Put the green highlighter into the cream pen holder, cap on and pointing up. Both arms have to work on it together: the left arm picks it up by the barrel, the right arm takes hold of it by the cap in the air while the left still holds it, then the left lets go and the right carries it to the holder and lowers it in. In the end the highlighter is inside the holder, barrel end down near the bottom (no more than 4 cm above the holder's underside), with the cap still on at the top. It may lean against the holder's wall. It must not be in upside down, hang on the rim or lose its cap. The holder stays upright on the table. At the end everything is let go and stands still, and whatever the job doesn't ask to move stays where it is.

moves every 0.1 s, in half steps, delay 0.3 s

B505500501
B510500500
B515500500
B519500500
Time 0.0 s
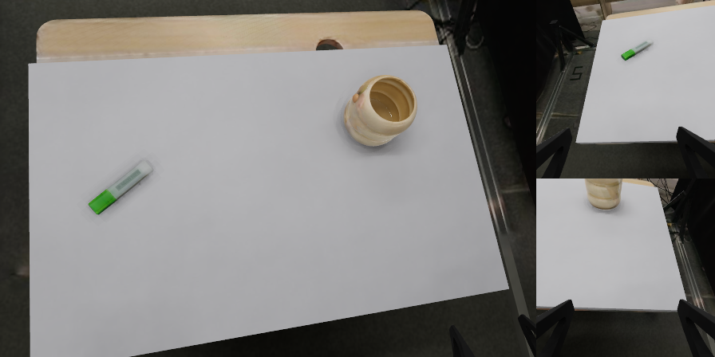C574 R598623230495555583598486515099e623598116 L466620212479553582598514516099e478598095

B520500500
B521500500
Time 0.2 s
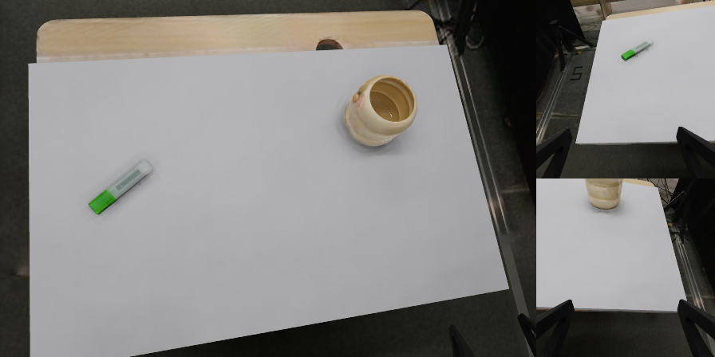C574 R598623231495555583598486515099e623598116 L466620213479553582598514516099e478598095

B521500500
B521500500
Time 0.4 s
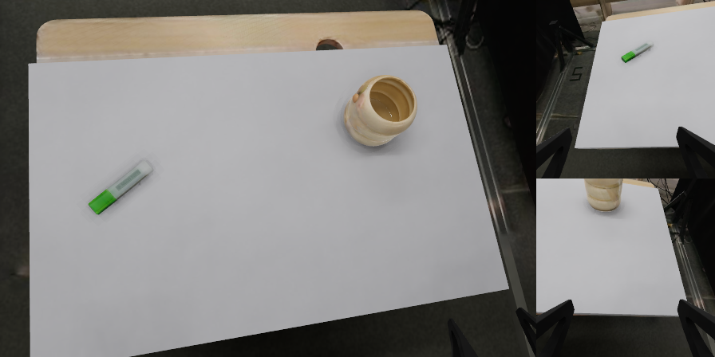C574 R598623234495555583598486515099e622598119 L465620215479553582598514516099e477598098

B520500500
B520500500
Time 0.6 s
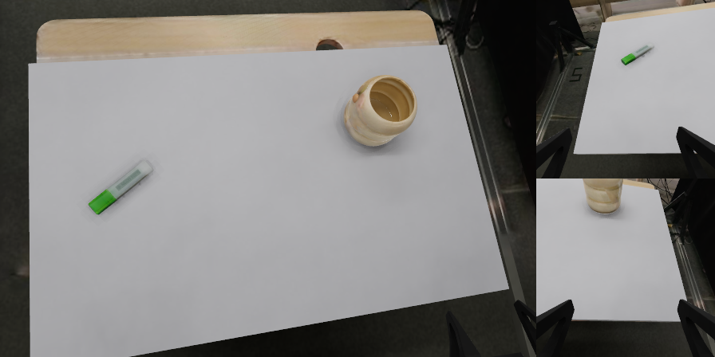C574 R597623236495555583598486515099e622598122 L465620218479553582598514516099e477598101

B520500501
B520500500
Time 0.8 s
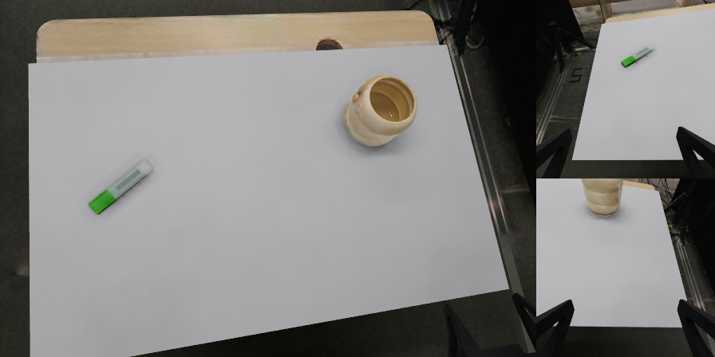C574 R597623238495555583598486515099e621598124 L465620220479553582598514516099e477598102

B521500500
B521500500
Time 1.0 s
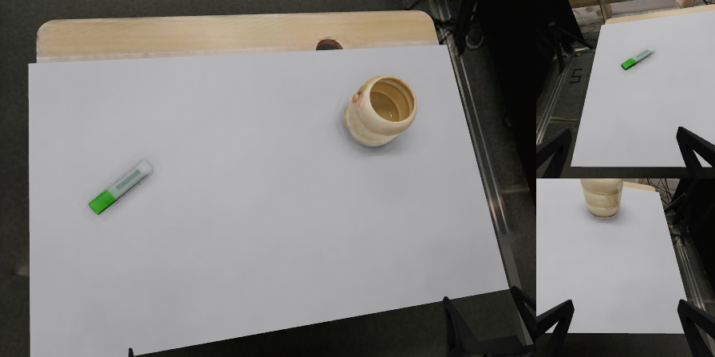C574 R597623241495555583598486515099e621598127 L464620223479553582598514516099e476598106

B521500500
B520500500
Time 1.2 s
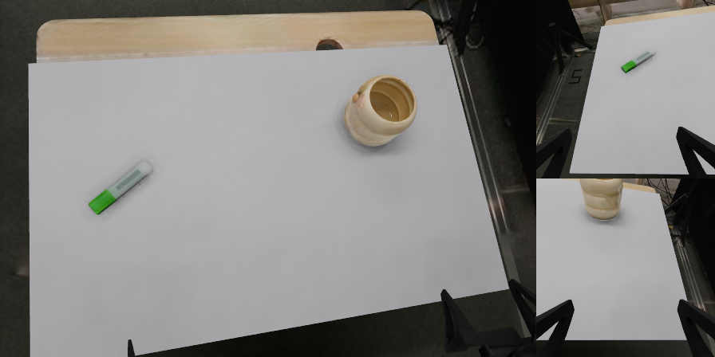C574 R596623244495555583598486515099e621598129 L464620225479553582598514516099e476598108

B520500500
B520500500
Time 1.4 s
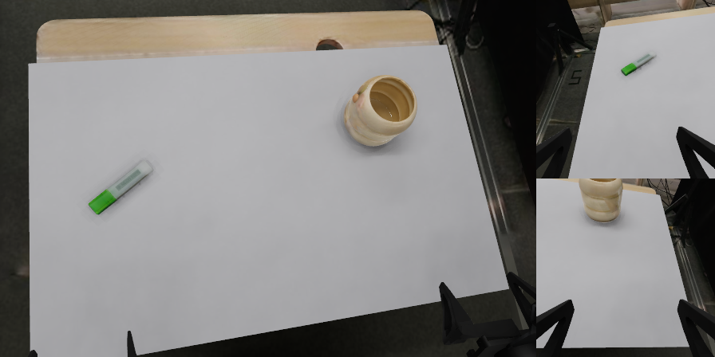C574 R596623246495555583598486515099e620598132 L463620228479553582598514516099e475598110

B520500500
B521500500
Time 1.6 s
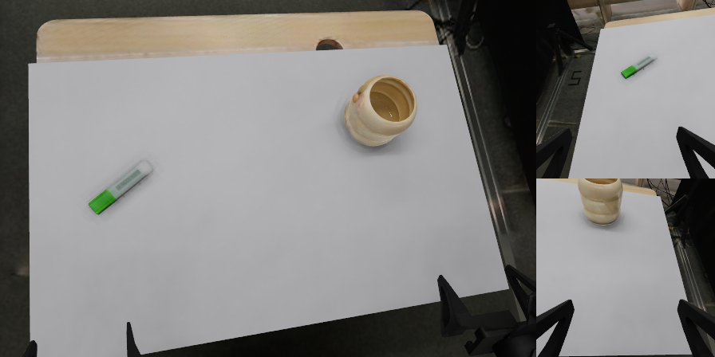C574 R595623249495555583598486515099e620598134 L463620230479553582598514516099e475598113

B521500500
B521500500
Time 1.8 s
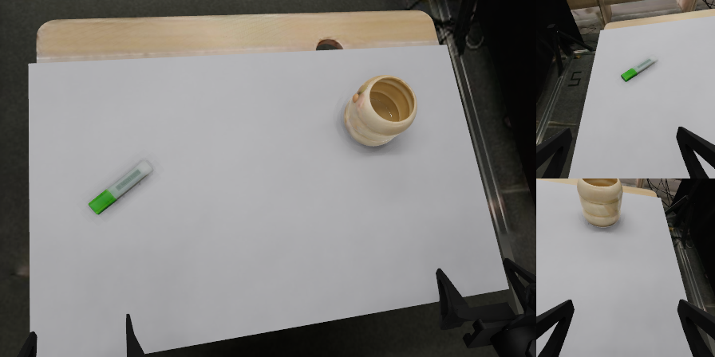C574 R595623251495555583598486515099e619598136 L462620233479553582598514516099e475598115

B520500500
B520500500
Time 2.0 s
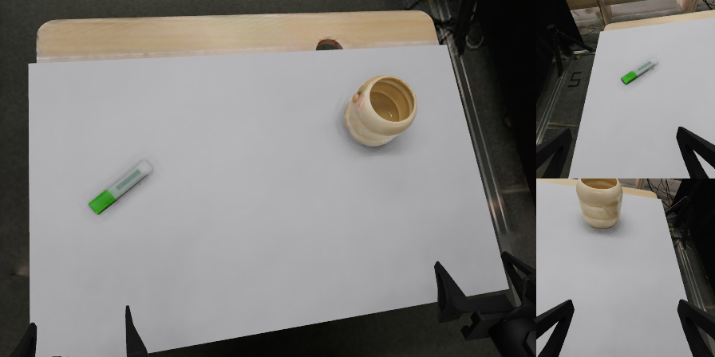C574 R595623254495555583598486515099e619598139 L462620235479553582598514516099e474598118

B520500500
B520500500
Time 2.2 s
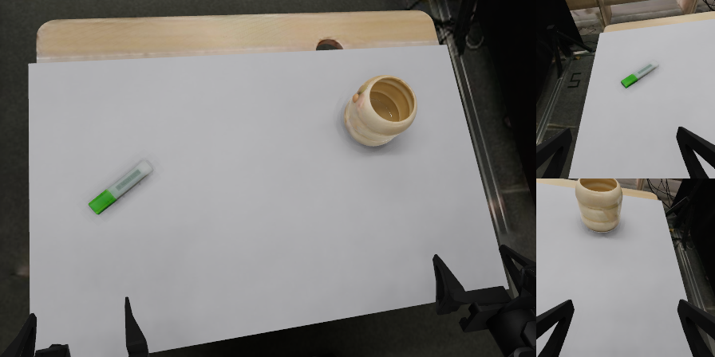C574 R594623256495555583598486515099e619598141 L462620238479553582598514516099e474598120

B521500500
B521500500
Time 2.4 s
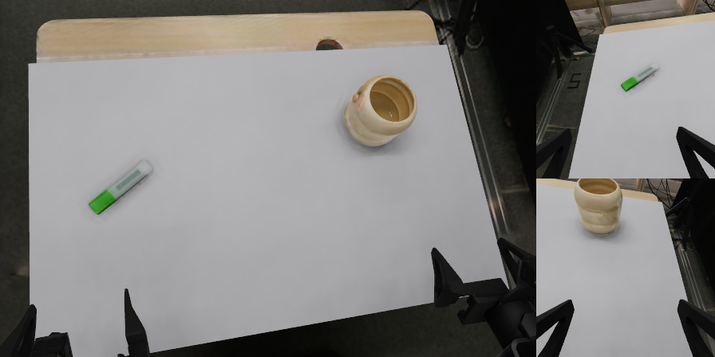C574 R594623258495555583598486515099e618598143 L461620239479553582598514516099e474598122

B521500500
B520500500
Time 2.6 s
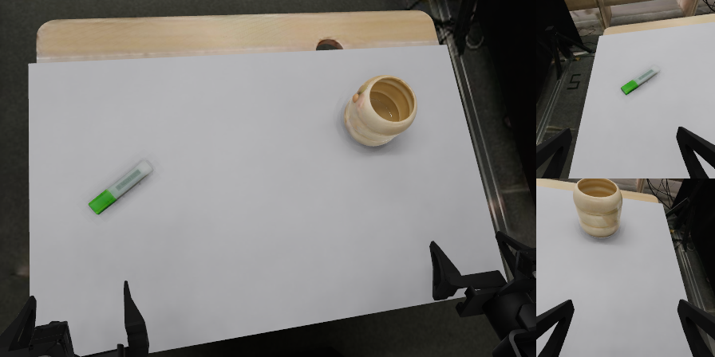C574 R593623261495555583598486515099e618598146 L461620242479553582598514516099e473598125

B520500500
B520500500
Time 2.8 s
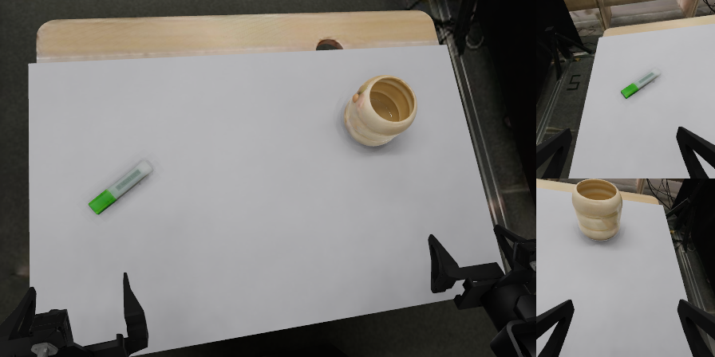C574 R593623264495555583598486515099e617598149 L460620245479553582598514516099e473598128

B520500500
B520500500
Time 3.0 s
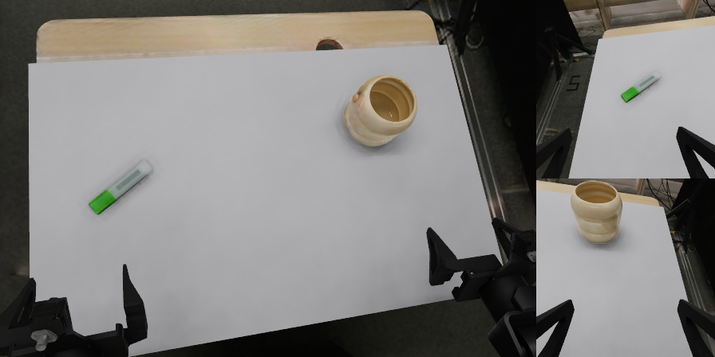C574 R593623265495555583598486515099e617598151 L460620247479553582598514516099e472598130

B521500500
B521500500
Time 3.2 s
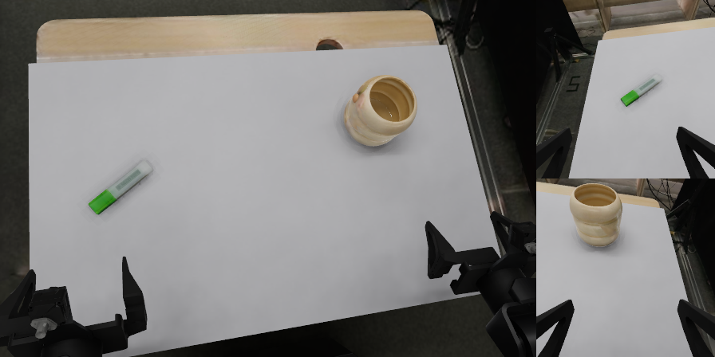C574 R592623268495555583598486515099e617598154 L460620250479553582598514516099e472598133

B521500500
B520500500
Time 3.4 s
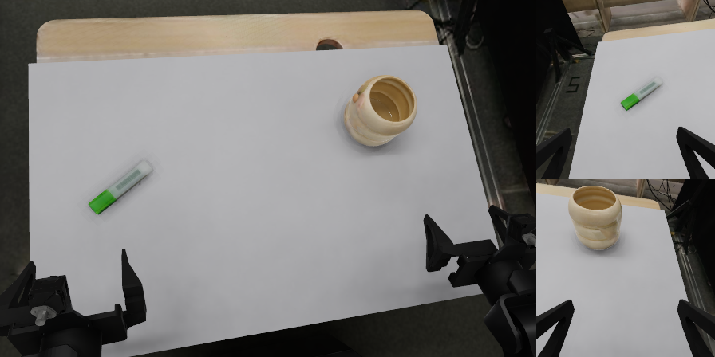C574 R592623270495555583598486515099e616598156 L459620252479553582598514516099e472598134

B520500500
B520500500
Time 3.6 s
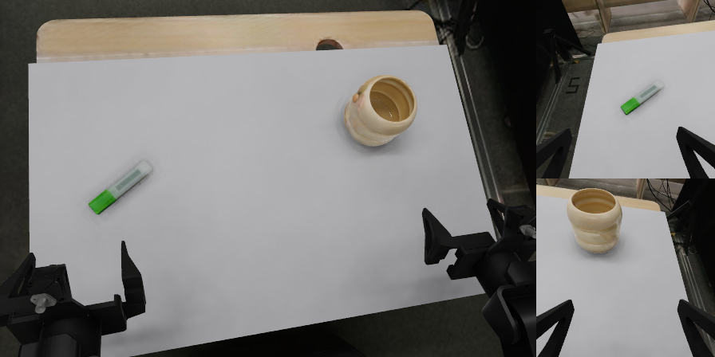C574 R591623273495555583598486515099e616598158 L459620254479553582598514516099e471598137

B520500500
B521500500
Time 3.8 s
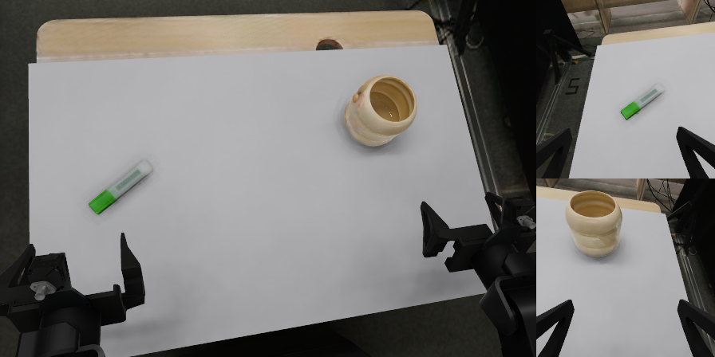C574 R591623276495555583598486515099e615598161 L459620257479553582598514516099e471598140

B521500500
B521500500
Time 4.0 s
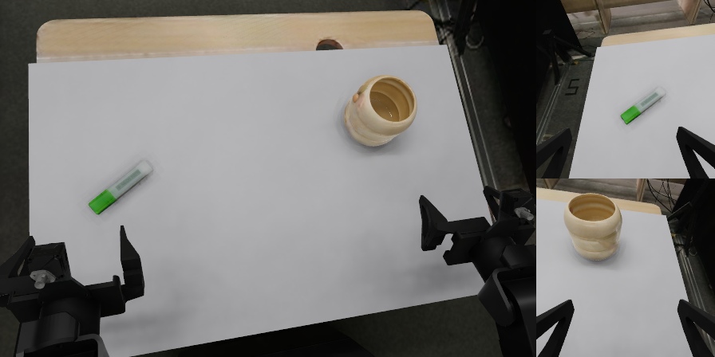C574 R591623278495555583598486515099e615598164 L458620260479553582598514516099e470598142

B520500500
B520500500
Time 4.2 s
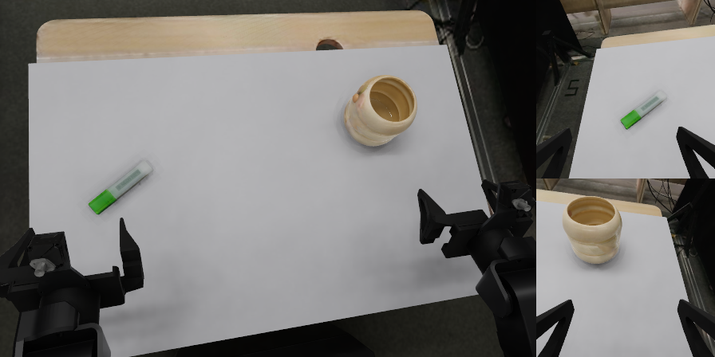C574 R590623280495555583598486515099e615598165 L458620262479553582598514516099e470598144

B520500500
B520500500
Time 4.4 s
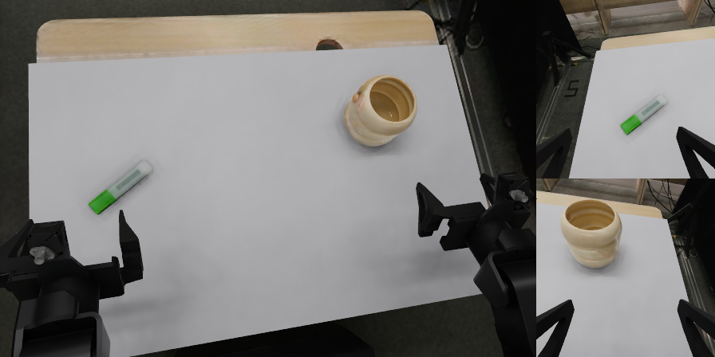C574 R590623283495555583598486515099e614598168 L457620264479553582598514516099e470598147

B521500500
B521500500
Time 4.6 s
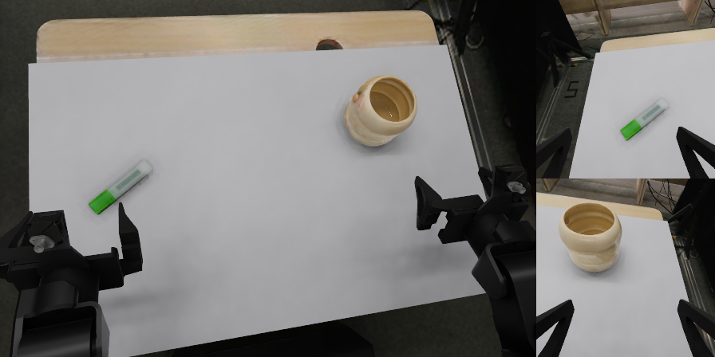C574 R589623286495555583598486515099e614598171 L457620267479553582598514516099e469598150

B521500500
B516500500
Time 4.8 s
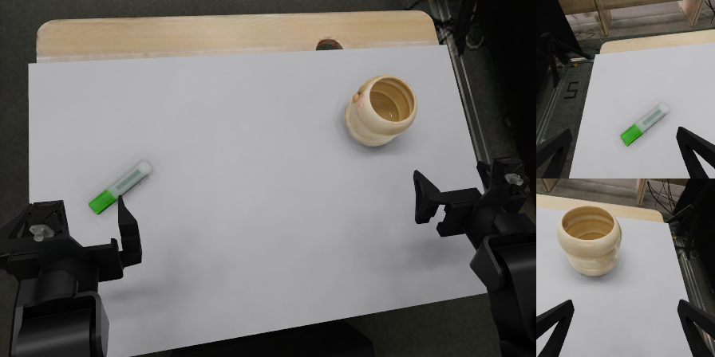C574 R589623287495555583598486515099e614598173 L457620269479553582598514516099e469598152

B510500500
B505500500
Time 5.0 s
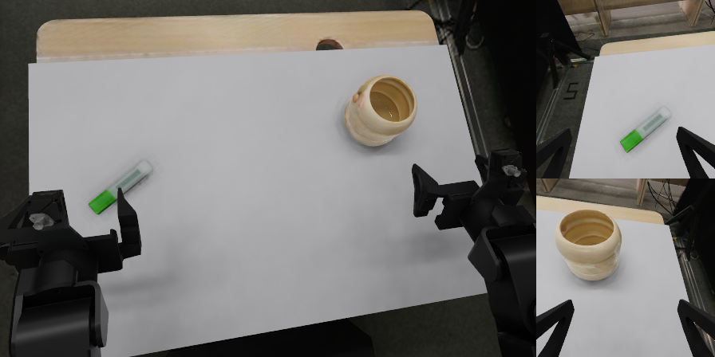C574 R589623290495555583598486515099e613598175 L456620271479553582598514516099e468598154

hold
hold
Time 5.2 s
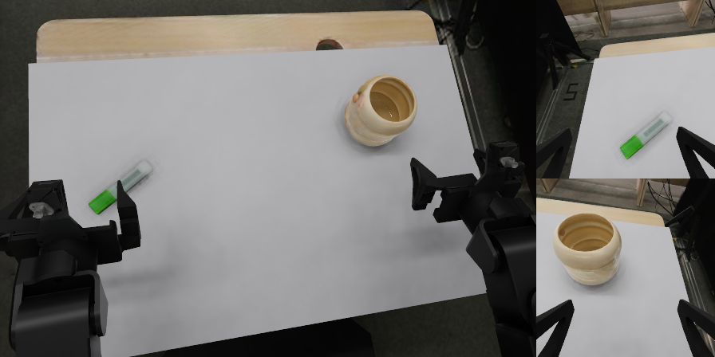C574 R588623293495555583598486515099e613598178 L456620274479553582598514516099e468598156

hold
L507504507494506501460
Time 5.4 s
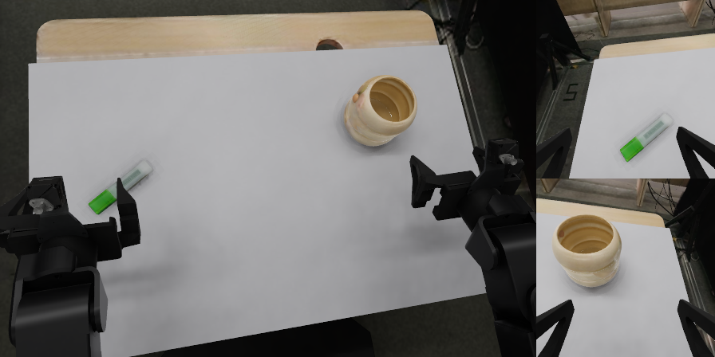C574 R588623293495555583598486515099e613598178 L456620274479553582598514516099e468598157

L514510516486512502460
L516510525479518505471
L510514524475520506492
